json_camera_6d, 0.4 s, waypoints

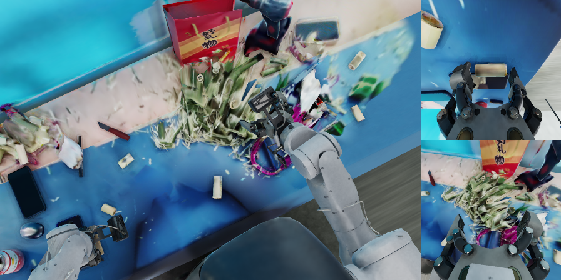R 132 -88 1135, -47 -50 72, 80 -58 12, 121. L -340 315 1217, 0 22 98, 38 90 -20, 76. Camera 1276, 0 -23 -97
{"right": {"position": [0.132, -0.088, 1.135], "rotation": [-0.359, -0.639, -0.681, 0.805, -0.581, 0.121], "gripper": 0.121}, "left": {"position": [-0.340, 0.315, 1.217], "rotation": [0.923, -0.376, 0.083, 0.385, 0.900, -0.205], "gripper": 0.076}}

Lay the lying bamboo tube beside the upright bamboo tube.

{"right": {"position": [0.132, -0.088, 1.135], "rotation": [-0.359, -0.639, -0.681, 0.805, -0.581, 0.121], "gripper": 0.121}, "left": {"position": [-0.340, 0.314, 1.206], "rotation": [0.923, -0.376, 0.085, 0.385, 0.898, -0.212], "gripper": 0.076}}
